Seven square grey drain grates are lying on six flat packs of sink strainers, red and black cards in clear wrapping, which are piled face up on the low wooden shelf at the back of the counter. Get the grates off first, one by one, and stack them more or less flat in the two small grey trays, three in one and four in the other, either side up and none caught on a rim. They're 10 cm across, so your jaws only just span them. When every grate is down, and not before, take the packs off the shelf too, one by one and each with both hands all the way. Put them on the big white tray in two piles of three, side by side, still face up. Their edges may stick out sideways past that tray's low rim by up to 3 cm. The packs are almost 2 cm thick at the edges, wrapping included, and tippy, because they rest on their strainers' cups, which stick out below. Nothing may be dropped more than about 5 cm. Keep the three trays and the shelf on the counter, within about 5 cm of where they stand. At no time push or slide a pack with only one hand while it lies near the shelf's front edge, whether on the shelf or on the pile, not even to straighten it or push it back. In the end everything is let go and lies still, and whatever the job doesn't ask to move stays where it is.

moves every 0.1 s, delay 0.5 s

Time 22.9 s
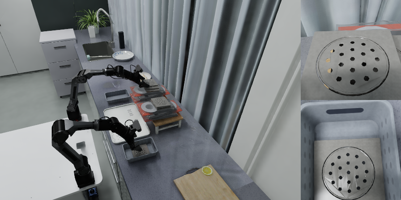C535 R484720454555582513527497404104 L492693579578556529536499407104

hold
R502495503501499498500 L500500500500500501481
R504489506502498497500 L500500500500500501481
R507477512503497493500 L500500500500500501487
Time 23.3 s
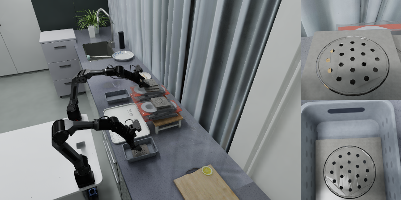C535 R484719454555583513528497404104 L492693579578556529536499407104

R508466517504495491500 L500500501500500501487
R508464518504495490500 L500500501500500501487
R506461517504494490500 L500499500
R505460518505494489500 L500498500
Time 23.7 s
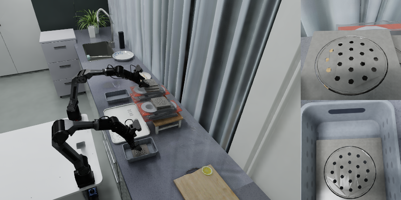C535 R484719455555582514528497404104 L492693579578556529536499407100

R504457518505494489500 L500498500
R503469513504496492500
R502468513504496491500 L499494500
R501464515505495490500 L499490500
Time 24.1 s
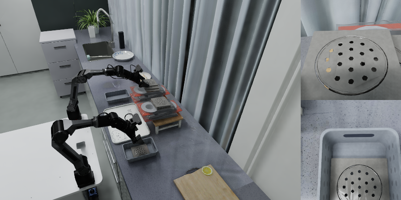C535 R487710459560578519532498405104 L492693579577556529536499407100

R501457517506495489500 L498487500
R500466512505496491500 L499489500
R505470516504498493500 L492490504
R511470521503499493500 L484489509500501500490
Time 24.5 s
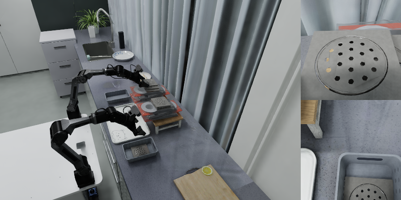C535 R488698465567570527538499408104 L492692579577557529536499407100

R514470523503499493500 L481487512500500501490
R521478527502502495500 L473488517500500501490
R525484530501504496500 L467492521499500502490
R528487533501505497500 L463495523499500503490
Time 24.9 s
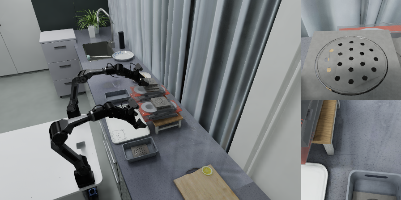C535 R489687470571563533543499410104 L491690579577557529536499407100

R520490522501504497500 L474497516
R519490523502505496500 L473499513
R520487527503505494500 L469502513499501502490
R522485533503506493500 L464503515
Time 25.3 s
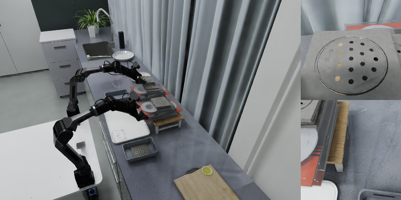C535 R493679478573558535544499410104 L485687582576559528535500406100

R516486524502504494500 L475501512
R514486523503505494500 L476507510498500501490
R513485526504506492500 L474514509497500502490
R514483529505506491500 L471518508497500503490
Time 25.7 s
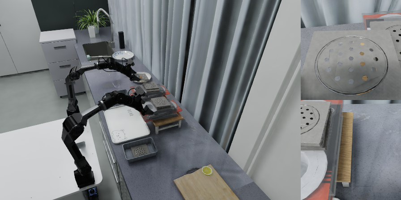C535 R500679488575558531540498408104 L474685588574561528535501407100

R510484523504505492500 L473525508497500505490
R506483514503503493500 L477532506496500507490
R504481506502503493500 L478538505496500509490
R503480500502503493500 L478542503495500510490
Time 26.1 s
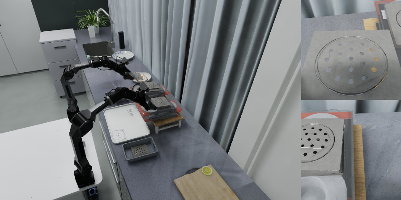C535 R506679499577556529536499407104 L462685592572564528535501406100

R501480496502502493500 L476543502494499511490
R500481494502501494500 L476544501494499511490
R500481493501501494500 L483534500494499508490
R500481494501501494500 L485532498494499508490
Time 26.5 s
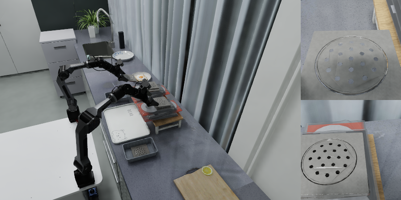C535 R508680508580554527532500405104 L452690594568568527535502406100

R500481494501501494500 L485531497494499507490
R499482494501501495500 L484532497494499508490
R499484496502500496500 L486530497494499507490
R499488497502500497500 L489527498494499507490
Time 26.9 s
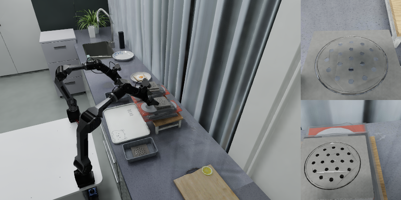C535 R509679510581553526531500405104 L442701595560576525535503406100

R499494499 L491525497494499506490
R500498500 L492523497494499505490
L493522496494499505490
L493521496494499505490
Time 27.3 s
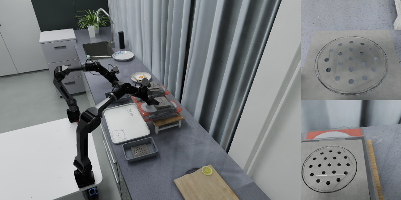C535 R510677509582551525530499405104 L437707595556579524535503406100

L494521496494499505490
L493522496494499505490
L495520496494499505490
R500502500 L497518497495499505490
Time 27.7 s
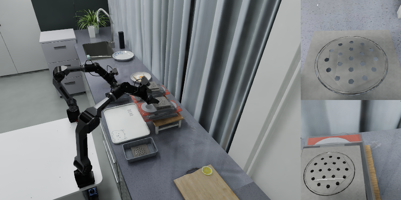C535 R509674508584548526530500405104 L433710595553581523535503406100

L499516497495499504490
L499516497495499504490
L499516497495499504490
L499516497495499504490
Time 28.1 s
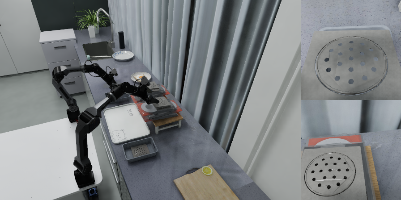C535 R509674508584548526530500405104 L431712595552582522535503406100

L499515497495499503490
L499511498497499503490
L500507499
L500502500
hold
